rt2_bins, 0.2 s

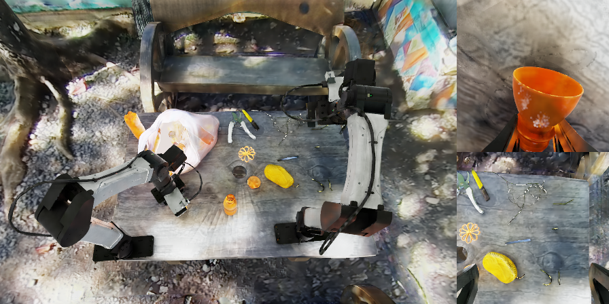R 274 -361 309, 48 -2 -88, -2 -100 2, 98. L 145 129 43, -16 -13 -98, -56 83 -2, 30. Camera -156 -42 937, 47 -3 -88, -9 -100 -1

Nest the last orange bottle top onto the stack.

0 128 128 128 128 128 128 0 128 114 153 137 80 121 212
